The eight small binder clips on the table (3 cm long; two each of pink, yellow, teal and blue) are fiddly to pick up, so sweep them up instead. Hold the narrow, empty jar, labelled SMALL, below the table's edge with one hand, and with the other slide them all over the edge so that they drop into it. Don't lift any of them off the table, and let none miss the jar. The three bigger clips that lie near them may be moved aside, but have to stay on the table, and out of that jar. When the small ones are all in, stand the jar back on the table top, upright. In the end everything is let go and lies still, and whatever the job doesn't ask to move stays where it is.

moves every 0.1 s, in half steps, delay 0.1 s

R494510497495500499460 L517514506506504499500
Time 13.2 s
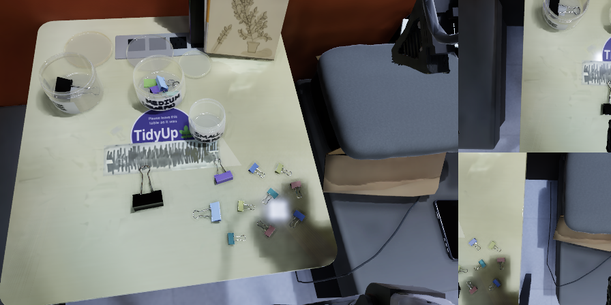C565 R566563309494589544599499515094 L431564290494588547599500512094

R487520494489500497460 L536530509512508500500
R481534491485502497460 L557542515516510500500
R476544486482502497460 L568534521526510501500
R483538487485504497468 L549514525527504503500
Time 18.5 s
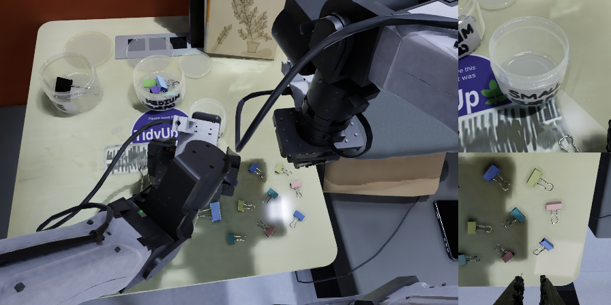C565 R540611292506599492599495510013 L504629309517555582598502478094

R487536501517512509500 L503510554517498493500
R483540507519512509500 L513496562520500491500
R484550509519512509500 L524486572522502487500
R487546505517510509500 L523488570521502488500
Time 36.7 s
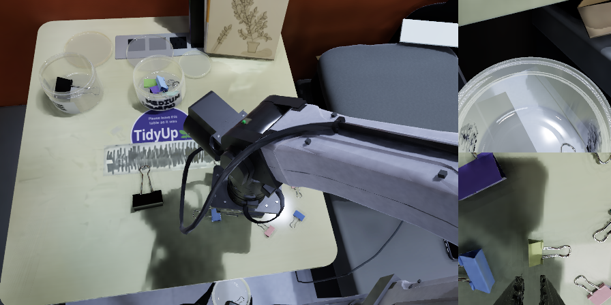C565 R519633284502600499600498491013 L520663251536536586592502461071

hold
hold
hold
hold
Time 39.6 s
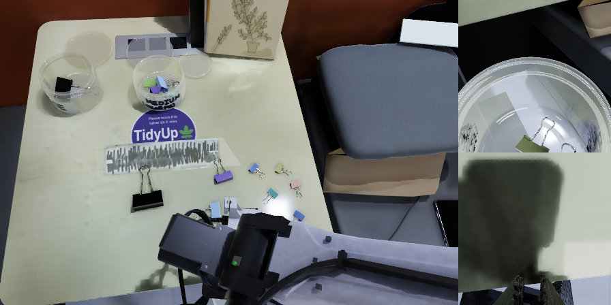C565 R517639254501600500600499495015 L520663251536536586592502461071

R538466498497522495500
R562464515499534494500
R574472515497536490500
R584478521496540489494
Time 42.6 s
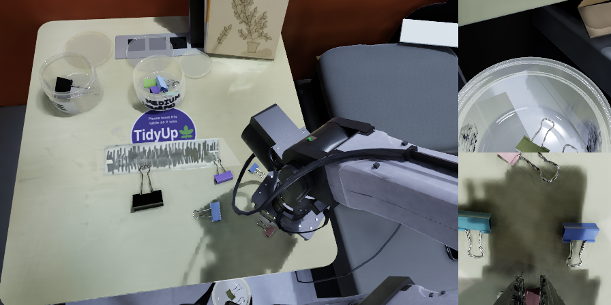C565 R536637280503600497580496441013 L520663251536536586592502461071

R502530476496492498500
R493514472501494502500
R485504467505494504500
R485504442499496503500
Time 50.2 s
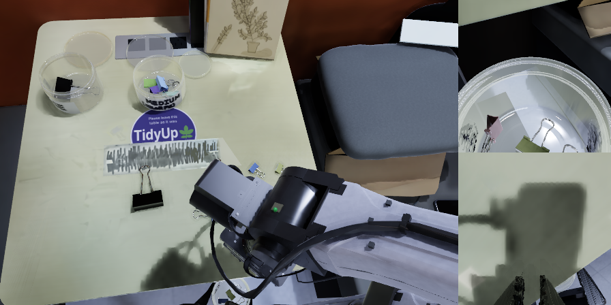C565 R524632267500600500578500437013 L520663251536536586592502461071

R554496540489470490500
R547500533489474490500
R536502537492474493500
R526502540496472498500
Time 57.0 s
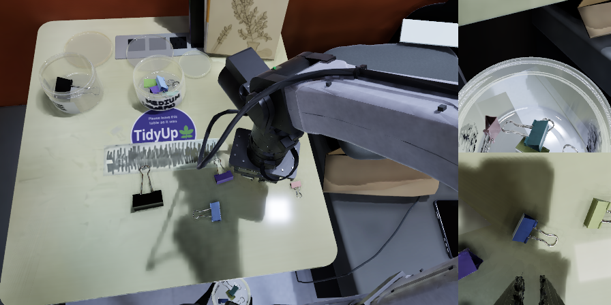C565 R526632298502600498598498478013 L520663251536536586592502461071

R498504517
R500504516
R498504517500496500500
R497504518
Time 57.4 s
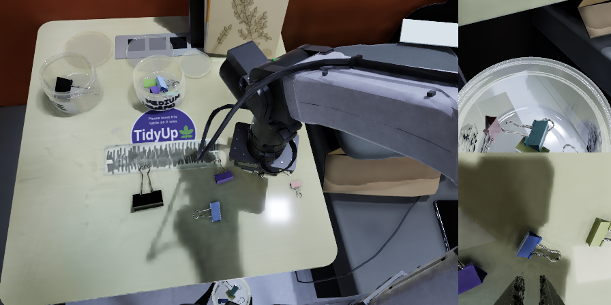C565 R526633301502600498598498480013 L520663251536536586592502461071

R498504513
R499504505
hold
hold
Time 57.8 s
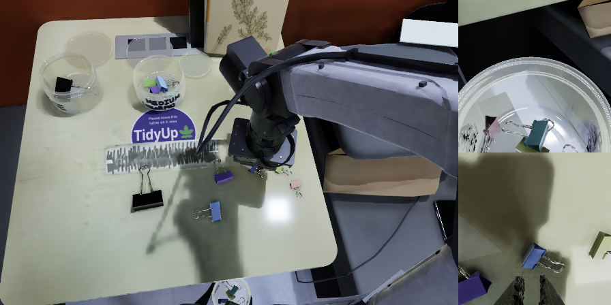C565 R526633303501600498598498481013 L520663251536536586592502461071

hold
R504506519
R508512537
R510520545
R508526542
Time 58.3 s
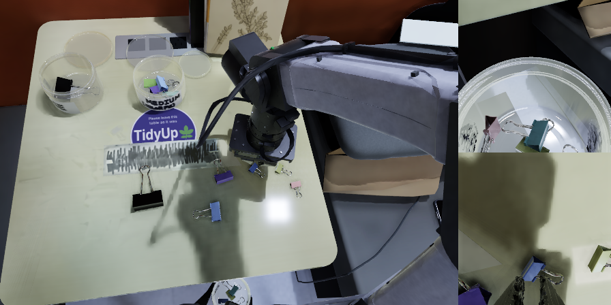C565 R527635308502600498598498480013 L520663251536536586592502461071

R504536507498496497500
R501542481495492496500
R496516477502494499500
R496496477506496503500
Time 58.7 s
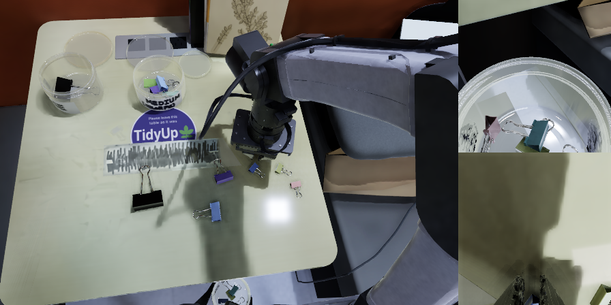C565 R527638310502600498598498481013 L520663251536536586592502461071

R494492466506496503500
R493492456505498501500
R492494440
R492494431
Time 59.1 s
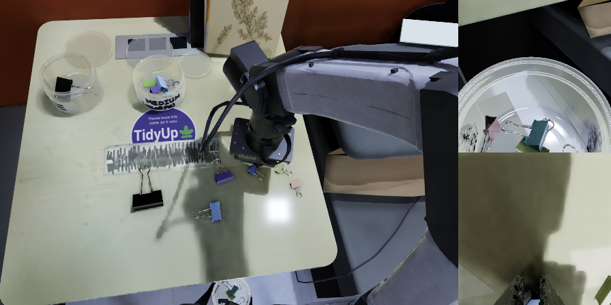C565 R526639306501600500599499484013 L520663251536536586592502461071

R493496416
R493496405
R496496430501506502500
R496498430501508502500
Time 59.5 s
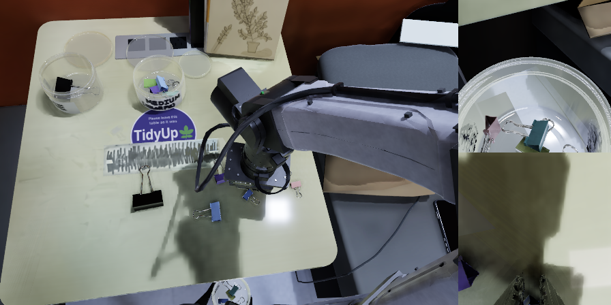C565 R524639293501600500599499487013 L520663251536536586592502461071

R496498426501508502500
R494498406501508502500
R495500396500508500500
R495502401501510502500
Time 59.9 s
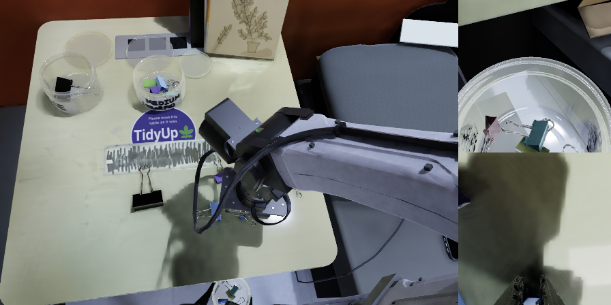C565 R522639283501600500599499488013 L520663251536536586592502461071

R497502404501512502500
R498502406500512500500
R500504405498514501500
R513504404497514495500
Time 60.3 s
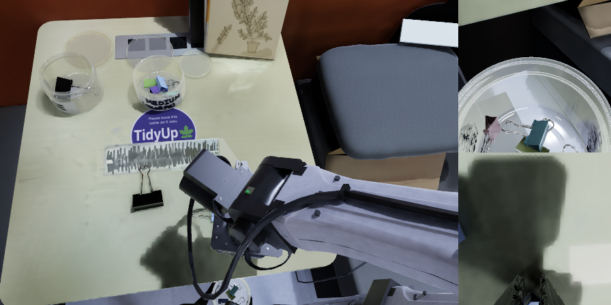C565 R519639267500600501599500489013 L520663251536536586592502461071

R528504405494514490500
R531504422494514490500
R533504434496516489500
R522488459497514495506
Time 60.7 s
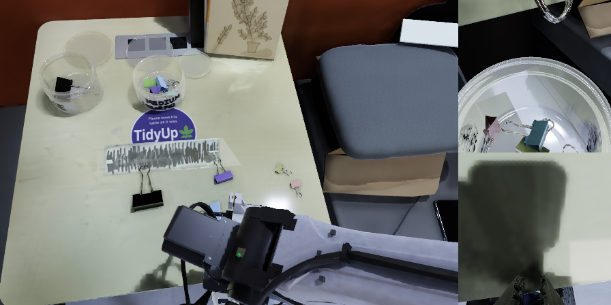C565 R517639256500600500599500488013 L520663251536536586592502461071

R512472477499512498506
R527464514499516498500
R539460542499518498500
R548462555501518497500
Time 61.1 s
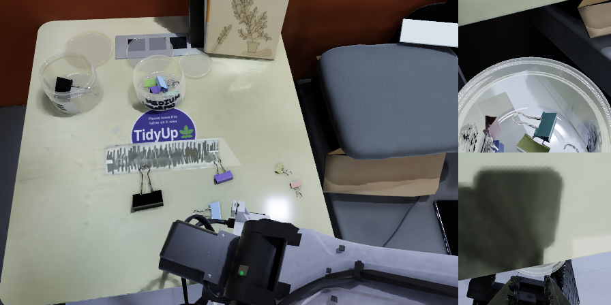C565 R518636257499600500598501481018 L520663251536536586592502461071

R555468558500510496495
R555470558499504494495
R548474551
R549484548496498493500
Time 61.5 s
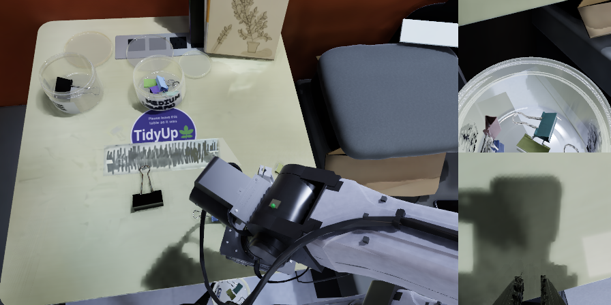C565 R524632269500600500596501471014 L520663251536536586592502461071

R554496549491498489500
R551502540490500487500
R546502543489498490500
R544496548492498493500
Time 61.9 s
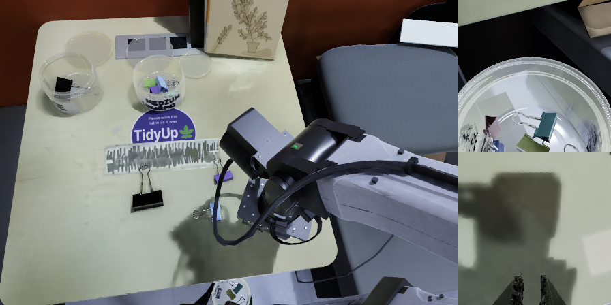C565 R530632278502600498594498467014 L520663251536536586592502461071

R539494547495500496500
R531496554499498498500
R523498551500498500500
R518498559502500499500
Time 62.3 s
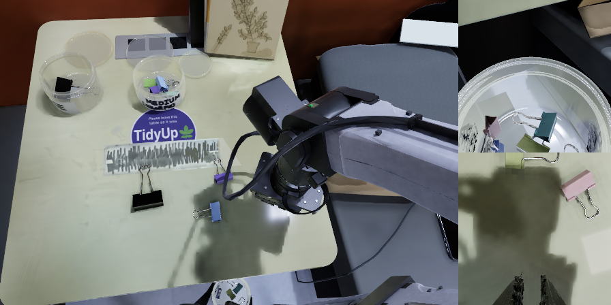C565 R536632289502600497593497464014 L520663251536536586592502461071

R511498551503500501500
R506502545
R505504536
R505506532502500499500
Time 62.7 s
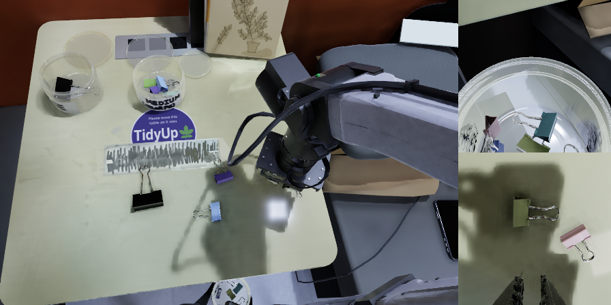C565 R537632297502600498593498463014 L520663251536536586592502461071

R503504529
R502502524
R503502521502502499500
R504502519
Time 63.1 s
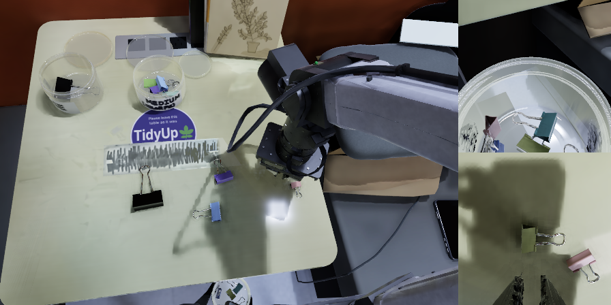C565 R537633301502600498593498463014 L520663251536536586592502461071

R504502519
R504502519
R504502514
R502500508
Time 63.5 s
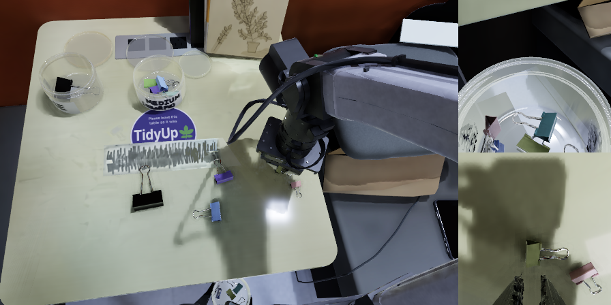C565 R538633303502600498592498462014 L520663251536536586592502461071

hold
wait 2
R511504519500502500500
R518508536
R522516542500504500500
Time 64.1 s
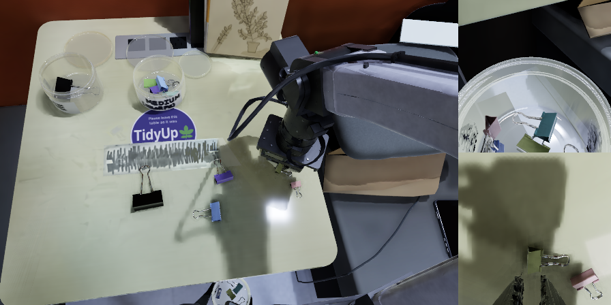C565 R538634305502600498592498461014 L520663251536536586592502461071

R519522537
R507534505497496499500
R500540479494494497500
R491520477502494499500
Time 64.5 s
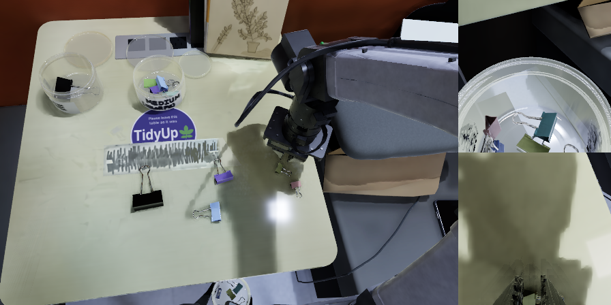C565 R541637311502600498592498460014 L520663251536536586592502461071

R492500475505496501500
R489496465505498501500
R485494455505498501500
R479496440
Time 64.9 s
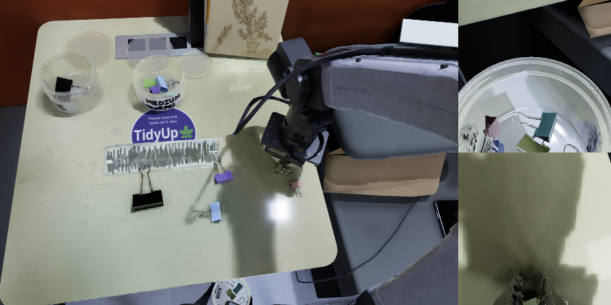C565 R540639307501600499593498463014 L520663251536536586592502461071

R476496431
R473496418
R473498409501508502500
R483498431501508502500
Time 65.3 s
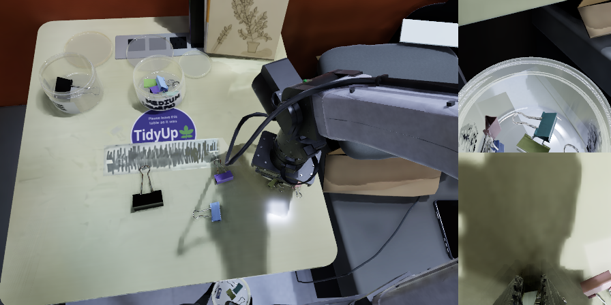C565 R535639298501600500594499466014 L520663251536536586592502461071

R485500430501510502500
R480500426501510502500
R484500433501508502500
R483500427501508502500
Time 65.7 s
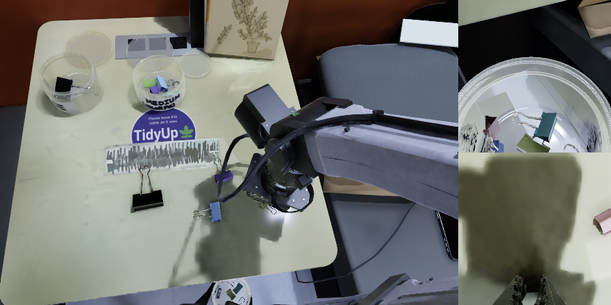C565 R530639286501600500594499467014 L520663251536536586592502461071

R482500422501510502500
R488500433500510500500
R496502426496512498500
R505504418493514492500
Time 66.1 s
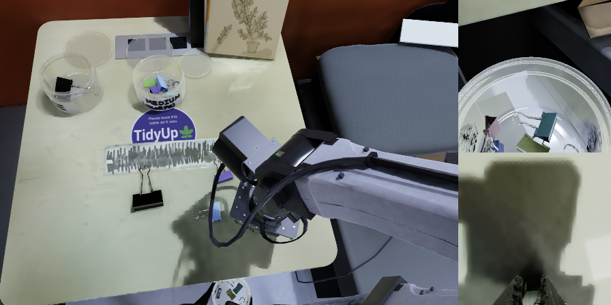C565 R527639279500600501594500467014 L520663251536536586592502461071

R513504416492512491500
R509502409493510492500
R507504405495512491500
R503502401495512491500
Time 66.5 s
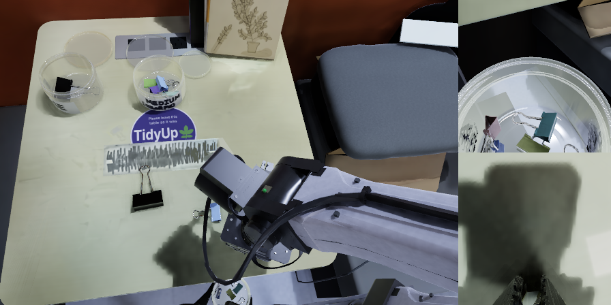C565 R523639267501600500594499467014 L520663251536536586592502461071

R504502407495514491500
R499494431497516495500
R493486444500516500500
R500478465500516500505
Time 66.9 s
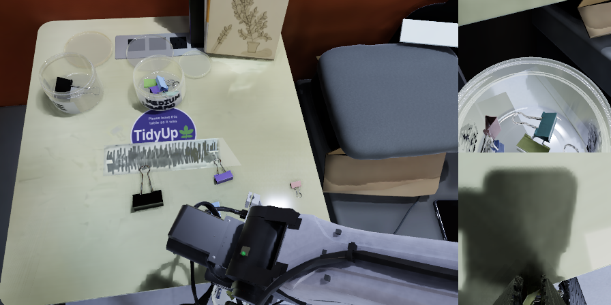C565 R518639257501600500595499468014 L520663251536536586592502461071

R506472478500514500505
R536472507498516497500
R564476525498516492500
R582480533496516489500
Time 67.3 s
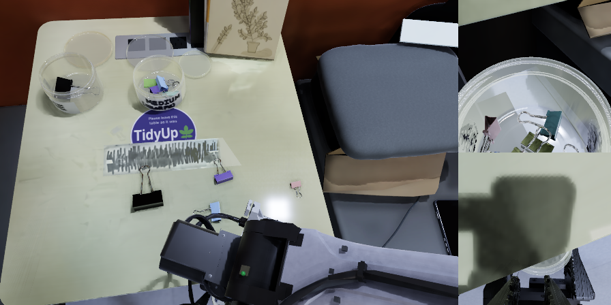C565 R518635257499600500592501460018 L520663251536536586592502461071

R579478540497510490495
R572474544498504492495
R559476537497500495500
R561484536493498492500
